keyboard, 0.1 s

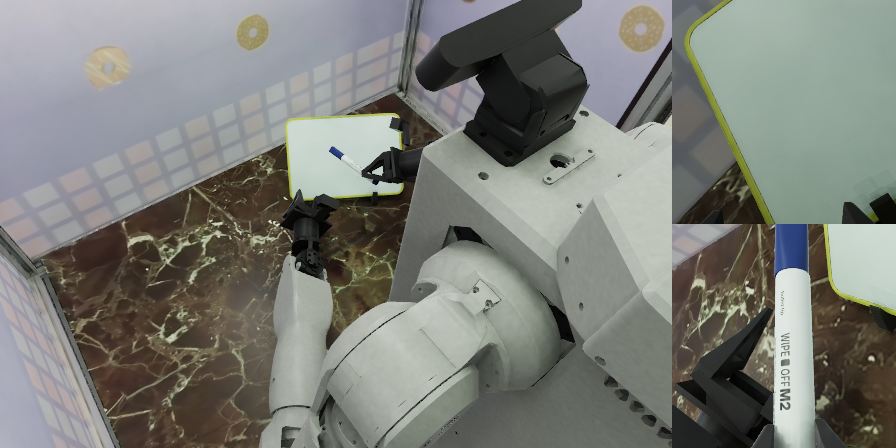R 92 826 753, -83 52 21, 55 69 47, 15. L -47 926 761, -1 7 100, 84 54 -3, 44. Camera 1030, 2 80 59, 100 -2 0

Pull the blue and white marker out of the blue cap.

R> a10 s3 k4 j1 x15 L> a3 r6 s2 i2 e1 j3
